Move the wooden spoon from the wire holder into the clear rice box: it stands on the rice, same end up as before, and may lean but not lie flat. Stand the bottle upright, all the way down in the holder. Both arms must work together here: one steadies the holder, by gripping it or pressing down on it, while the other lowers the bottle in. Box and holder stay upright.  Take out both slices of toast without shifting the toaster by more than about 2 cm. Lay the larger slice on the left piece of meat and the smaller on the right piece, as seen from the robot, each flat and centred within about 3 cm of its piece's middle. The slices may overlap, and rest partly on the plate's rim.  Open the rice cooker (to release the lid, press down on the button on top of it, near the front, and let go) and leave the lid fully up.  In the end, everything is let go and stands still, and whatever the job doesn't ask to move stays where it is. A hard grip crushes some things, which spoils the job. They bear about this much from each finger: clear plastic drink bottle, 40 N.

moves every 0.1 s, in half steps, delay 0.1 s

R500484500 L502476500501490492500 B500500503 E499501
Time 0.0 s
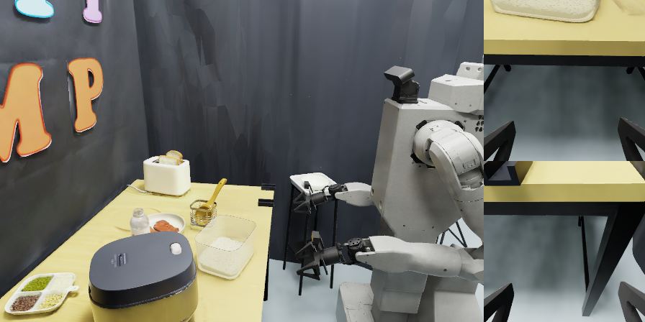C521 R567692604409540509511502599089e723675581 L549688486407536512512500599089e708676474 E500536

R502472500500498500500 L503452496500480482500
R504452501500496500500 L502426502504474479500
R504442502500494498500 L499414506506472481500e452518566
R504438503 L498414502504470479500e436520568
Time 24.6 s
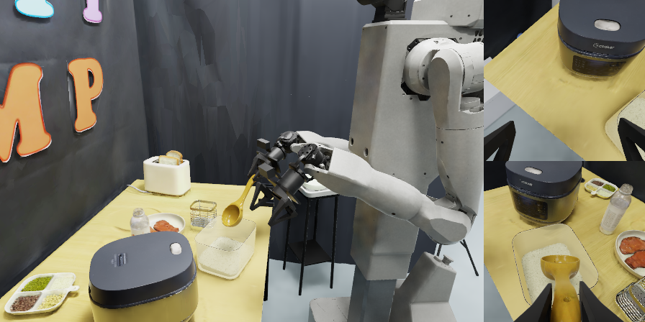C521 R509615509431544443433491574023e643619581 L512611437432564464453500588089e647622453 E500556

R521566475484514493490
R517540479488508493490
R511540485494502496490
R503542490
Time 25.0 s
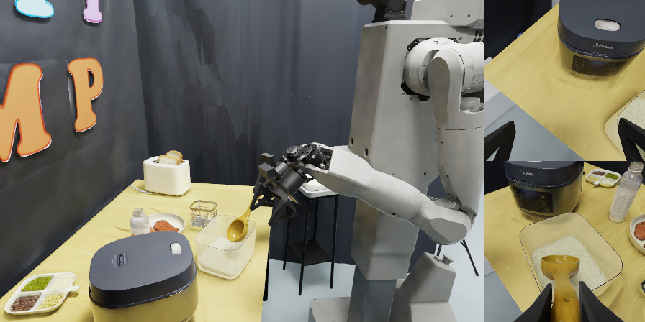C521 R514627504429542443438500578023e653619573 L512611437432564464453500588089e647622453 E500556

R494542496
R500534494
R498524494
R498516494
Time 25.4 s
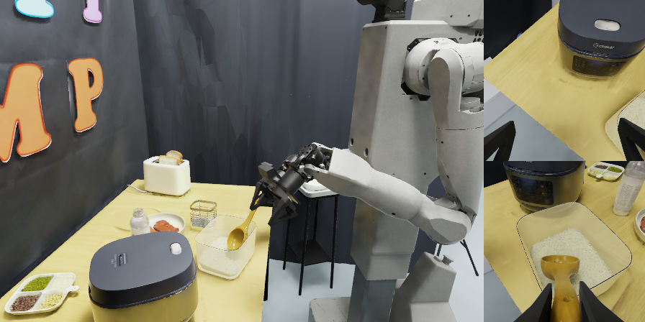C521 R513634504429542444438500578023e653619572 L512611437432564464453500588089e647622453 E500556

R498516496
R498514496
R498512494
R498510494
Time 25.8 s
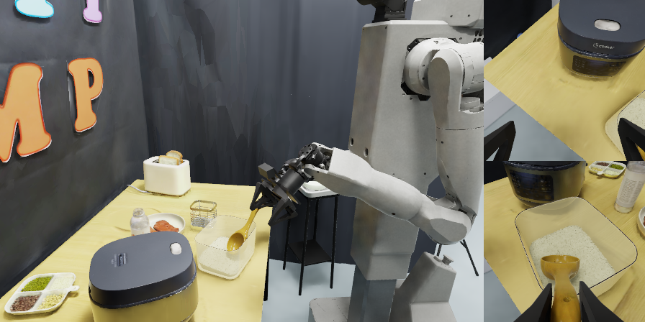C521 R513639504429542444438500578023e653619572 L512611437432564464453500588089e647622453 E500556

R498508496
R498506498
R498502498
hold
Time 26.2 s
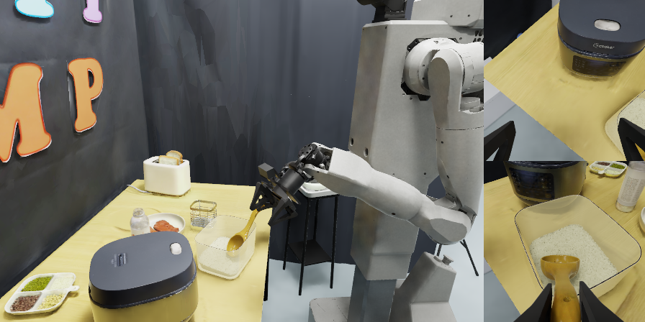C521 R512640504429542443438500578023e653619572 L512611437432564464453500588089e647622453 E500556

hold
hold
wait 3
R502498500500500500540
R504496502500500500540
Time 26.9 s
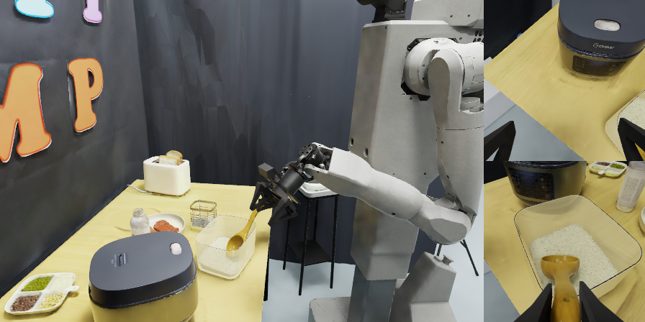C521 R512640503429542443438500578026e653619571 L512611437432564464453500588089e647622453 E500556

R510492507500500500540
R515488513500500500521
R533476528500500500508
R548472543
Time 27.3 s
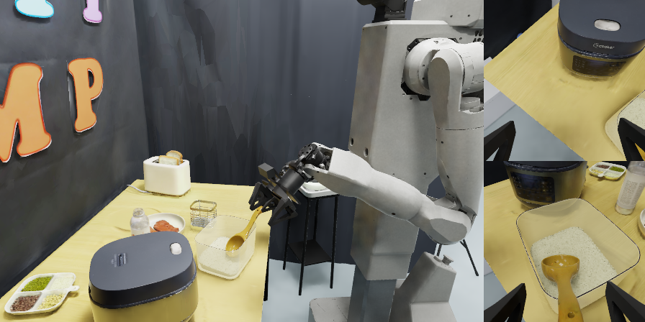C521 R514637505428541444438500579069e656618573 L512611437432564464453500588089e647622453 E500556

R548476543
R541464558502506496500
R534446576502514496500
R514442581500518500500
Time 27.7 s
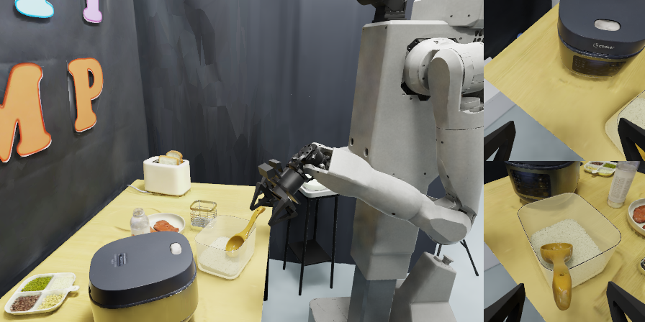C521 R521632515427542447441500581069e663616577 L512611437432564464453500588089e647622453 E500556

R502458568500516500500
R497470560500516496500
R496474536500510498500
R478478535498510500500
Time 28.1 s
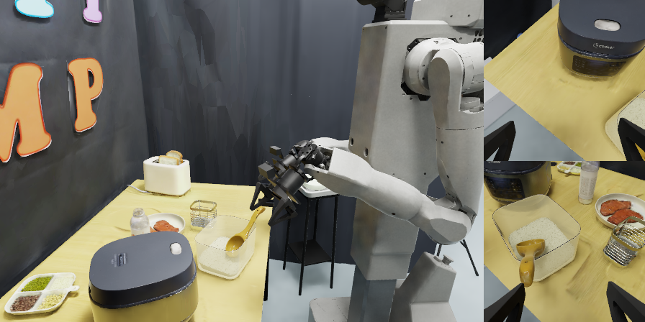C521 R521624529422544456451499587069e668614578 L512611437432564464453500588089e647622453 E500556

R464490542498512498500
R449488557500516500500
R464486536500510502500
R466490530498508500500
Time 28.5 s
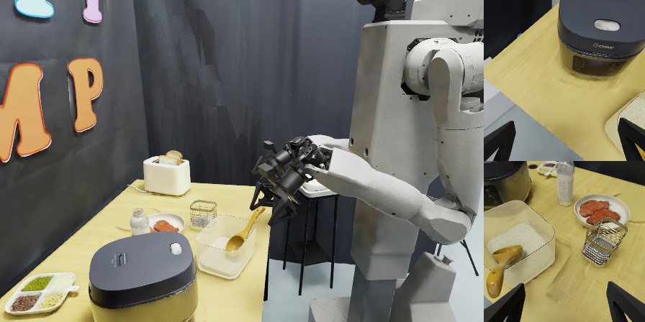C521 R513622539417544464460499591069e664616576 L512611437432564464453500588089e647622453 E500556

R458496540498510498500
R447498555500514498500
R460490536500510500500
R460488530498510502500
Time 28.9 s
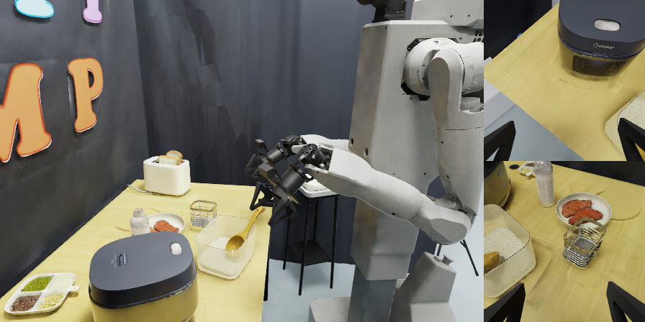C521 R506623547416545470466500594069e658618574 L512611437432564464453500588089e647622453 E500556

R456492538498512500500
R447498551500514498500
R462494536500510500500
R460486532498508502500
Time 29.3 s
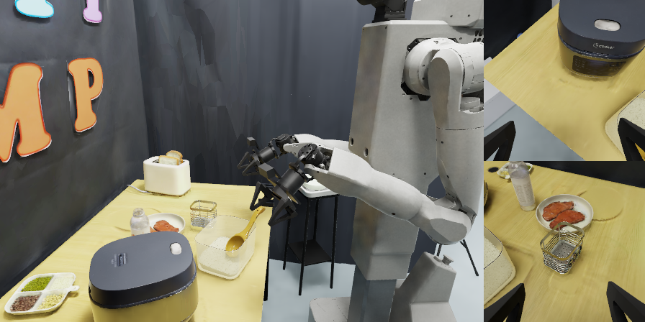C521 R498623555414546477474500596069e651620572 L512611437432564464453500588089e647622453 E500556

R454490540498510500500
R447498553500514498500
R460492538500510500500
R460486530498508502500
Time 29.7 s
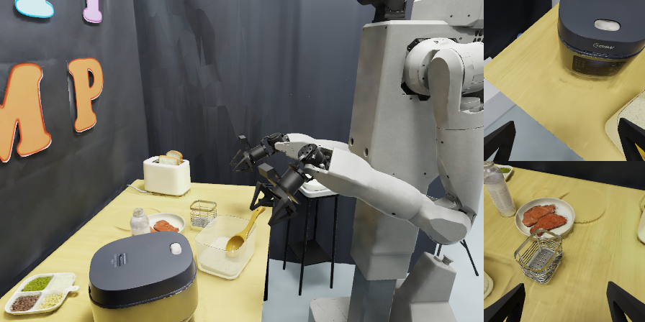C521 R488622565413546485482500598070e642621571 L512611437432564464453500588089e647622453 E500556

R454492540498512500500
R447500551500514498500
R462492536500510500500e462498508
R460486532500508500500
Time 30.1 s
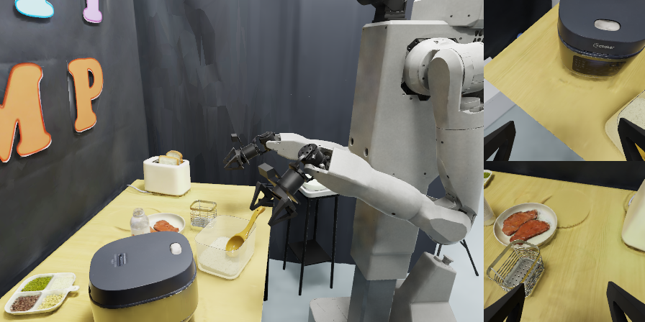C521 R481623571412547491490500599070e634622570 L512611437432564464453500588089e647622453 E500556

R456490542500510500500
R447498555500514498500
R462492540500510500500
R460486532498508502500
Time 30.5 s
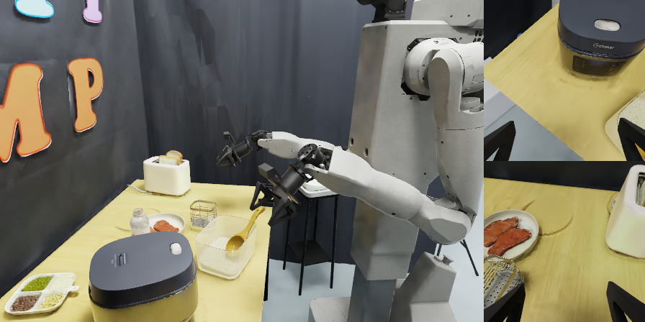C521 R471623581412547499499500600070e624621570 L512611437432564464453500588089e647622453 E500556

R454490540498512500500
R447498553500514498500
R462492536500510500500
R460484534500508502500
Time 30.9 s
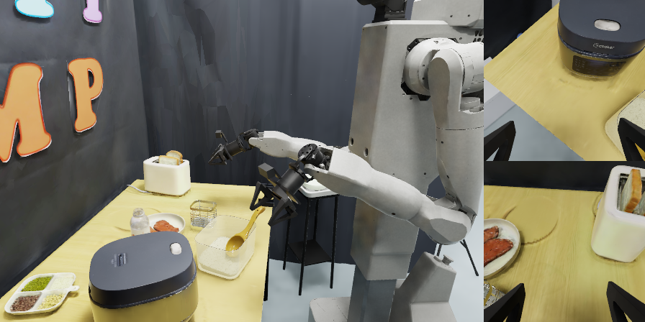C521 R463623589412548505506500600070e615620569 L512611437432564464453500588089e647622453 E500556

R454490544500512500500
R447498555500516498500
R462490538500510500500
R458484532500508502500e457486510
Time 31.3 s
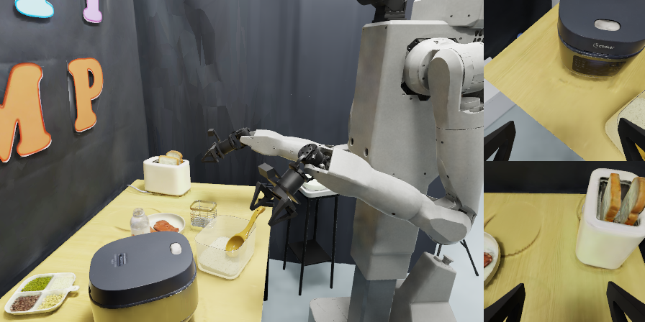C521 R454623597414549513515500599070e606619569 L512611437432564464453500588089e647622453 E500556

R454490542500510502500
R447498555500514498500
R464492542500510500500
R458480538500510502500
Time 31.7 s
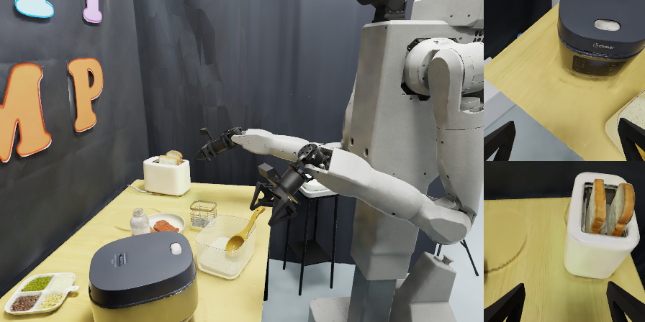C521 R446624605416550519522500597070e596616570 L512611437432564464453500588089e647622453 E500556

R456484542500510502500
R457498546500512498500
R462488540500510500500
R477484525
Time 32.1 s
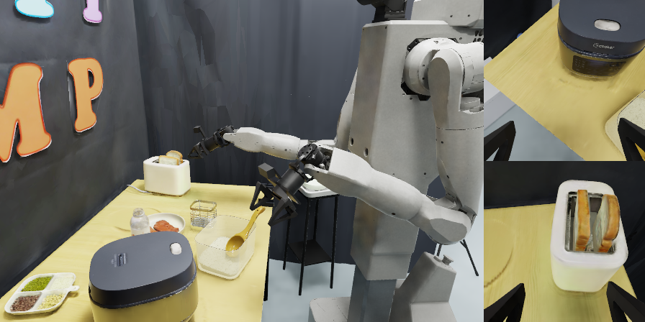C521 R439624612417551525529500596070e588612570 L512611437432564464453500588089e647622453 E500556

R481486521500504502500
R483492525502506502500
R485498525
R487496519500504500500
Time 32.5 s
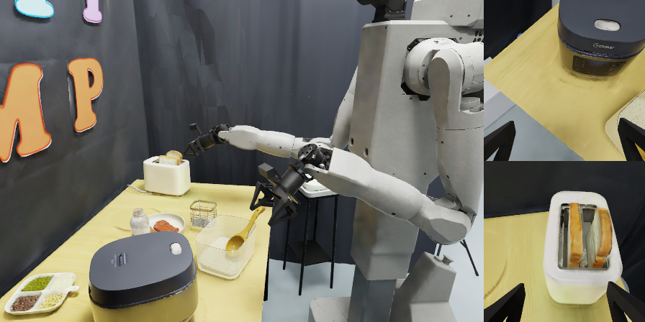C521 R435623615418550527531500595070e583610570 L512611437432564464453500588089e647622453 E500556

R489492519
R487486517
R487488515500504502500
R489492519
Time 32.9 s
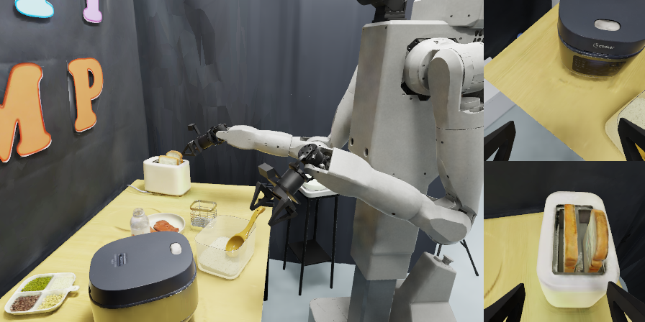C521 R433623617418550528533500594070e581609571 L512611437432564464453500588089e647622453 E500556

R491492514
R496492508
R500492506
R502494506
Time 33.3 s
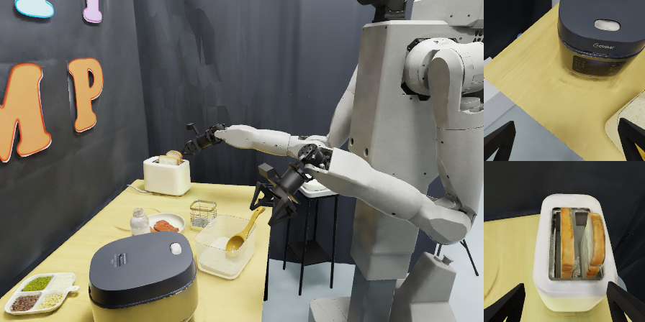C521 R432623618419550529534500594070e579608571 L512611437432564464453500588089e647622453 E500556

R502494506
R502494506
R500494506
R500494506
R500496504
R502496502
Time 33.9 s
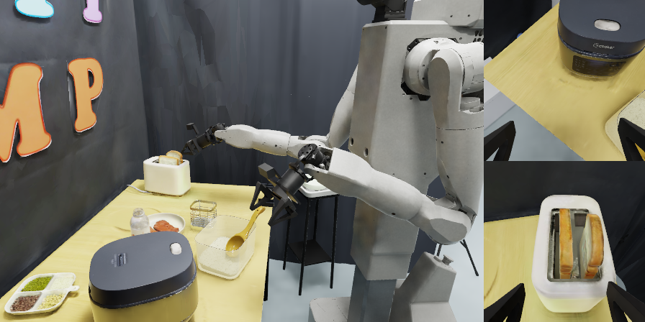C521 R432622619419550529534500594070e579608571 L512611437432564464453500588089e647622453 E500556

R502496502
R500496502
R500496502
R500496502
R500496502
R502496502
R502496502
hold
R500496502
R490506503500500500464
R480518507502502500464
R474524507500500500477
R472520506
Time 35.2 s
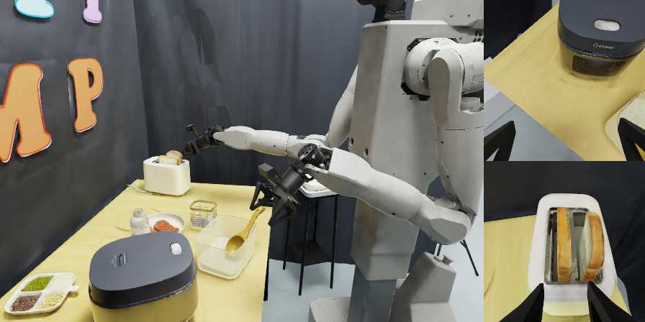C521 R430626620419550530535500594034e577607572 L512611437432564464453500588089e647622453 E500556

R472518508
R472518508
R465520510
R461520510
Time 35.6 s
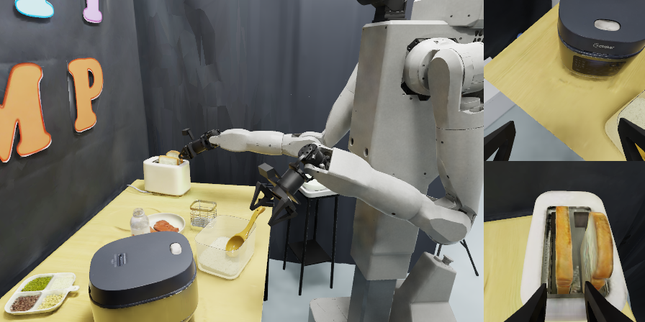C521 R424631622419550530535500594032e572604573 L512611437432564464453500588089e647622453 E500556

R465514510
R476504507
R480504505
R482506505
